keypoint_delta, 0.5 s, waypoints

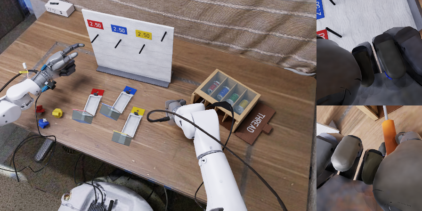R 116 846 500, 58 72 37, 74 -29 -61, 19, tips -12 -153 232, -9 -175 232, 4 -138 136, 28 -137 128, 37 -151 114. L -314 728 726, 98 -16 8, 1 47 89, 95, tips -67 117 222, -70 226 219, -24 140 125, -1 144 121, 16 150 113. Camera 901, 0 84 55, 100 0 0

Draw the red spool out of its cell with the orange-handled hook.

R455504444514494487487504510
